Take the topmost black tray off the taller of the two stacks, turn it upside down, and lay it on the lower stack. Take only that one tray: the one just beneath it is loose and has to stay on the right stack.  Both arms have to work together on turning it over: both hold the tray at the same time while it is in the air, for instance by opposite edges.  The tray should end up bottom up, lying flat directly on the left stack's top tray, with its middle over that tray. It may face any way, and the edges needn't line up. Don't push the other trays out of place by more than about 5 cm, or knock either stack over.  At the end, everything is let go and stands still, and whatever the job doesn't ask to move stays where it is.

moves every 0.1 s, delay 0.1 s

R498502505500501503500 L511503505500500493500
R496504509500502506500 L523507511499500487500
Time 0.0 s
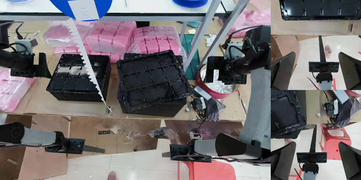C562 R584618325502589546600502491087 L385617338501589546600501495087

R492507519501505511500 L541513520499500476500
R488508527502506516500 L555517528498501468500
R486508535503508520500 L563519533498501462500
R486507539504510523500 L567516537499500459500
R486504543505511525500 L568514538500500458500
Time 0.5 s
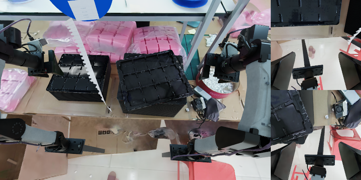C562 R582623333493589544598515485087 L399625345525587543597474496087

R486500546506512526500 L568511540501500457500
R485498549507512528500 L567509542502500457500
R484497550507513529500 L565506543502500457500
R484497552507513530500 L565504544502501457500
R484496554507513531500 L563502544503501456500
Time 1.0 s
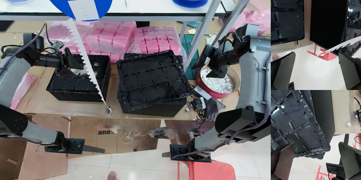C562 R577628349474584548585543471087 L420636358560568542575434501087

R484496557508514532500 L563501544503501456500
R485496558508514533500 L561499543503502456500
R484499559507514535500 L561495543504502456500
R484505558506514536500 L560492541506502456500
R484508551505512533500 L554487531507502460500
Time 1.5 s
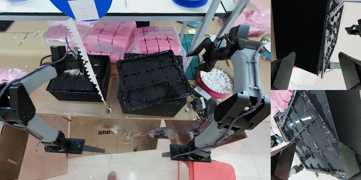C562 R572631368457568559559571461087 L442647373583536543536407508087

R484507543505510529500 L551484523507503463500
R488497530506506520500 L536480512507503472500
R491490520506503513500 L522477503507503481500
R492488512505500508500 L508474499507502489500
R492492506503498506500 L502477499507502494500
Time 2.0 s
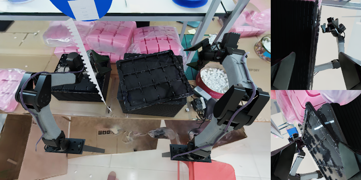C562 R571636380450555567533583456087 L457649381589507544505400507087

R492496503502497505500 L502487498504502496500
R492497502502497504500 L502491498503502498500
R493499502501497503500 L502493498503502498500
R496501501 L502496498
R498503500 L502497498
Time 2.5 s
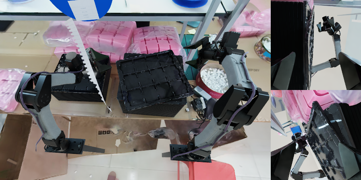C562 R569634381447551568530586459087 L457645381590502544501400503087

hold
hold
hold
hold
hold
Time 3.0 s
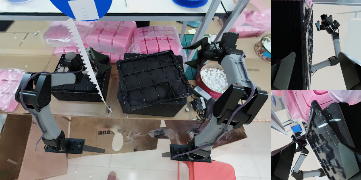C562 R568635382446551567530586459087 L457644381590501543500400502087

hold
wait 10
R498506500 L500509500
R496512500 L500518500
R495515500 L499526500
R494514500 L499528499
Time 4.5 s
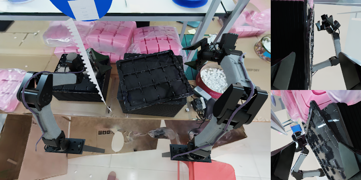C562 R568637381446551566530586458087 L457647381590501543500400503087

R496506502 L499519497
R498501502503501498500 L499510496
R500498502503501498500 L499503495
L499502495
R500498501 L499504495
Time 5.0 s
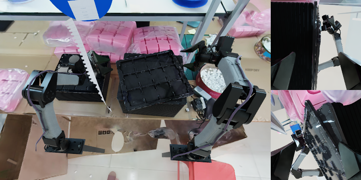C562 R567640381445551566530586458087 L457652382590501543500400502087

R500498501 L499504495
R500498500 L499504496
R500497500 L499501498
R500495500
R500495500
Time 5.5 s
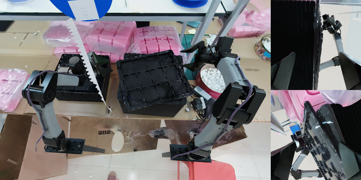C562 R567641381446551566530586458087 L457654381590501543500400502087

R500496499
R500497499
hold
hold
hold
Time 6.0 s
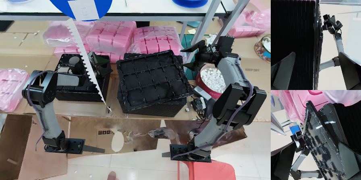C562 R567639381446551567531586459087 L457654381590501543500400502087

hold
R494501500499498501500
R488501500499497501500
R481500499499495501500
R476500499499494501500
R480501499499495500500
R485500499499496501500
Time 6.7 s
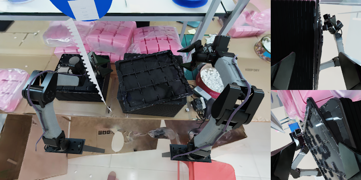C562 R561639381444551565532586460087 L457654381590501543500400502087

R492500499
R497500500
hold
R498500500
R498500500
R498500500
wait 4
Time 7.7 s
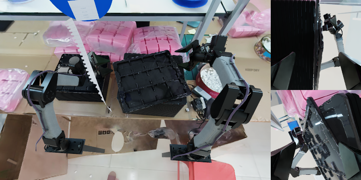C562 R559639381442551564533586461087 L457654381590501543500400502087

R498501499
R499503499
R500504499
R500504500
R500504500
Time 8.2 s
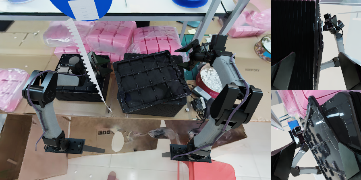C562 R558638381442551563533586461087 L457654381590501543500400502087

R501504501
R501504501
R501503501
R501503501
R501503500
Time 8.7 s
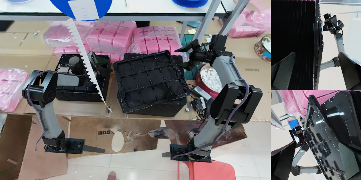C562 R558638381441551563533586461087 L457654381590501543500400502087

R501503500
R501503500
R501503500
R501503500
R501503500
R504493489503500502500 L507498499
R507482478505498505500 L515496498500499500500
R508468457510496510500 L522494498
R511453440514495514500 L528492497500498500500
R509440430520494516500 L524491499500497500484
R504430429526492516500 L518491502500496500484
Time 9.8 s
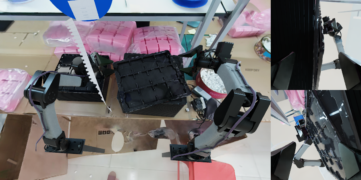C562 R561636369435543563523590462087 L464653379591501541500400502084

R498431427528490516500 L510492505500496500460
R495437424528489516500 L504495506500497500460
R494447431524490514500 L502495505500497500460
R493454438522491512500 L502494504500498500462
R493464459518492506500 L502494504501498500473
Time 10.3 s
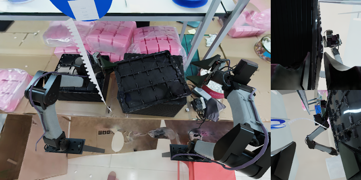C562 R563619343426512567502599484087 L467652379590501543500400502018

R494473474514494501500 L503497503500499501491
R496478486511496498500 L503501504499499501492
R498484489509498497500 L502501504499499501492
R498489490507499497500 L502501503
R499492491506500497500 L501502502
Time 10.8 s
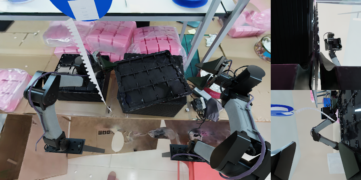C562 R561613337422501562496600493087 L467651379590501544500400502009

R499494493505501497500 L500502502
R499495495504501498500 L500502502
R500498498 L499502501
L499502501
R501501501 L499502501
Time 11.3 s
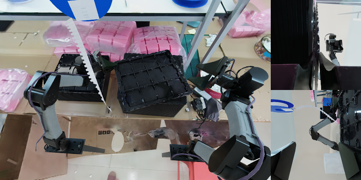C562 R561611334422500562499600499087 L467650379590501544501400502009

R500501501 L499502501
R500501501 L499502501
R500501501 L499502501
L499502501
L499502500
L499502500
L499502500
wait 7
L497488497499501500492
L495474493499503500492
L486456480500510500492
L478441467501518499492
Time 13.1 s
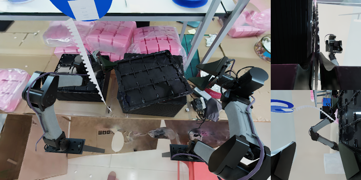C562 R561611334422500563499600499087 L467649379590504544502400504009

L469432454503525497492
L466427444505531496492
L468428436505534496492
L469431432504536497492
L473438436504532497492
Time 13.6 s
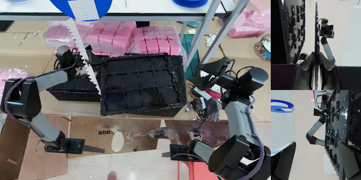C562 R561611334422500563499600499087 L455629367596503526502400505009

L477446443503528498492
L485464458502521499492
L490476472500516499492
L493485481501512499492
L494488486501509499492
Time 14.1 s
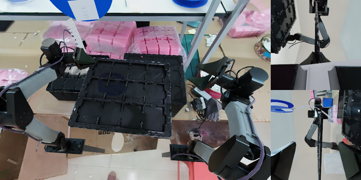C562 R561611334422500563499600499087 L449616354600501506501400503009

L494488488502508499492
L495489489502507499492
L495489490503506499492
L497490492503505500492
L498492495503504500492
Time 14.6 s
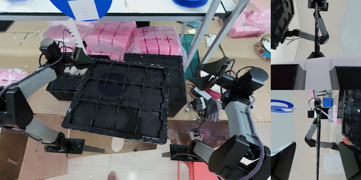C562 R561611334422500563499600499087 L448614352600500501500400504009

L499495497
hold
L500504500
L501503501
L501503501
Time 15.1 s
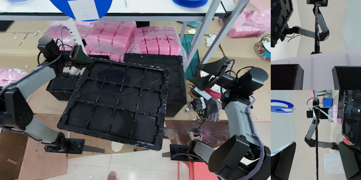C562 R561611334422500563499600499087 L448612351600500497500400501009

L500502501
hold
hold
hold
hold
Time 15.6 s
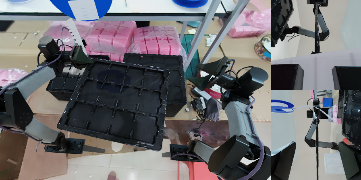C562 R561611334422500563499600499087 L448612351600500497500400501009

R485500496500494500500
R470500492500488500500
R449500485500478500500
R436500480500472500500
R432500477500469500500
R434500477500467500500
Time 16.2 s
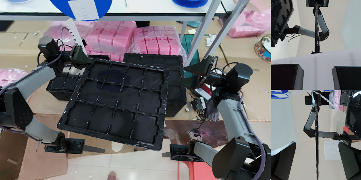C562 R544611331410500544499600498087 L448612351600500497500400501009

R447499481501471500500
R457495485503475499500
R470490488506482499500
R477488490507485500500
R484493492505488500485
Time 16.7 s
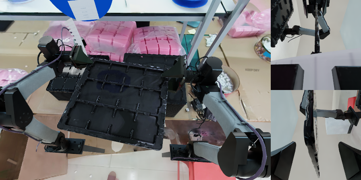C562 R524613325401501513500600493087 L448612351600500498500400501009

R487496494504489500485
R492493496506492500460
R496491496506494500460
R499493497506495500460
R499494497505496500461
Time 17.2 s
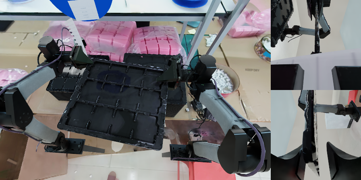C562 R520613324400501506500600493033 L448613351600500498500400502009

R499494497505496500472
R499494497504496500491
R499496497501496500491
R499498496500496500492
R499499496500497501492
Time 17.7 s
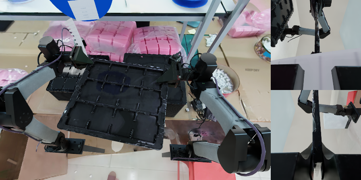C562 R520611324400501506500600497009 L447613351600500498500400502009

R500499495500497501492
R500499495500497501492
R500501495
R500502495
R500502496
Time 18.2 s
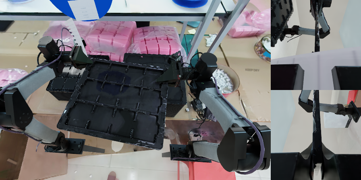C562 R520611324400500504500600498009 L447613351600500498500400503009

R500502497
R500502497
R500501497
R500501498
R500501498
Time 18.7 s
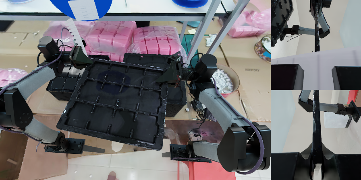C562 R520611323400500504499600498009 L447613351600500498500400503009

R500501498
R500501498
R500501498
R500501498
R500501498
R500501498
R500501498
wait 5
R499502497505498499492 L499496498505499500492
R498503495510498499492 L497493494510498500492
R496502489520497499492 L494483484520497500492
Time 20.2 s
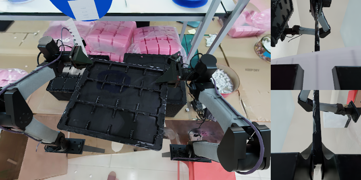C562 R520612323400500504500600501009 L447613351600500498500400500009

R495499484528497500492 L493472474528497500492
R495493477534497500492 L493462464534497500492
R497491473536498500492 L495458458535497500492
R500489471536499500492 L499457455535498500492
R501487471535501500492 L501456455535499500492
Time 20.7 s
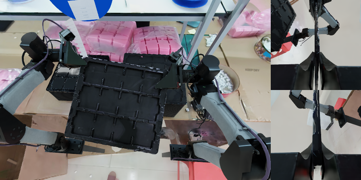C562 R518610316400499500499592540009 L445600340600500499499408460009

R503484472535502500492 L504454455535500500492
R505481472535504500492 L505452456535500500492
R505477475535504499492 L505452456534500500491
R506473478534505499492 L505453457534500500491
R506471483534506499492 L504456459534499499491
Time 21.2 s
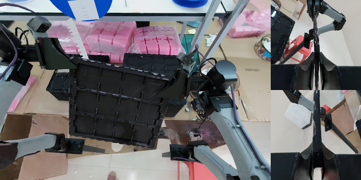C562 R519601303400499500499561579009 L447580322600499495495438422010

R506472486534506499492 L504460462534499499491
R506473492534507498492 L503465465535499499491
R506471497536508498492 L502466469536499499491
R506474503536508498491 L501473473537500498491
R506477508536509498491 L501480479537500498491
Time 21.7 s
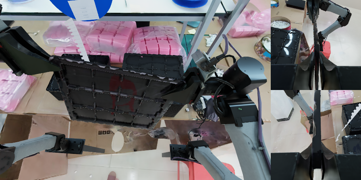C562 R520588296400499501501518598009 L448560306600499492492481402010

R506479514537509498491 L500487485537500498491
R505478519539508498491 L499489488539500498491
R505479525540508498491 L498495493541499497491
R504480529542507498491 L497500497542499497491
R504483534543507498491 L497508501543499497491
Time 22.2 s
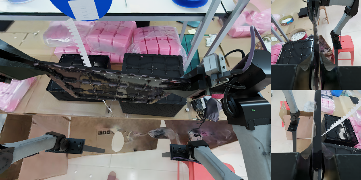C562 R520582300400500503503475597009 L448554298600499490491525404010

R504485536544507498491 L497513503544499497491
R504488539545506498491 L497520507544499497491
R504489542546506498491 L497524512546499497491
R504491546547505499491 L497529517547499497491
R504491547549505499492 L497532520548499496491
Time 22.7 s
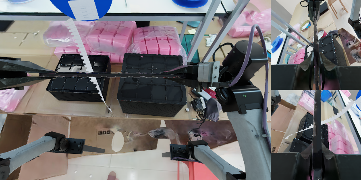C562 R519584312400501502501436577009 L447561298600500492494565424009

R504494547549504499491 L498537524548499497491
R504496547549503499492 L499539527548499497491
R504497548549504500492 L499537529548499498491
R503497548548503500492 L499537532548499498491
R503492540543503500492 L498528528542499498491
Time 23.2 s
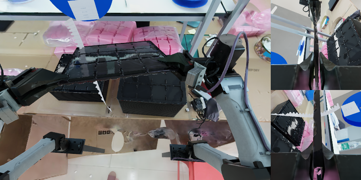C562 R519588329400501501499408539009 L446577305600500494498593463009

R502487532538503500492 L497518523538499498491
R503481519529503501492 L498505514529500498491
R504478510523503501492 L499497508523500498491
R504480506517503501492 L499493504517500499540
R504484505512503500492 L499495503514500499540
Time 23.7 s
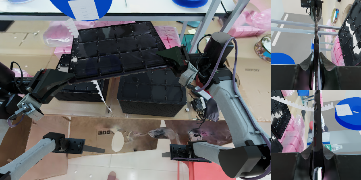C562 R518589338400501500499401512009 L446584312600500496499599489014

R504486506510504500492 L499498502509500499538
R505486511510507500492 L499502502503500500509
R506486514509509500492 L499506502498501500505
R506489515507509500492 L500509502495501501500
R505494514504509500492 L500509501495501501500
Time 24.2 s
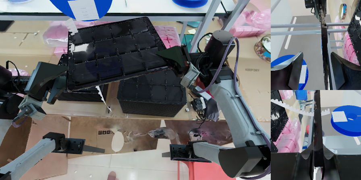C562 R518586335400500495499400505009 L445581312600499497501600504056

R504498513501508500492 L501507500495501501500
R504500512500508500492 L501506500495501501500
R503500510500506500492 L500505500495501500500
R503500507500504500492 L500503499497501500500
R502500504
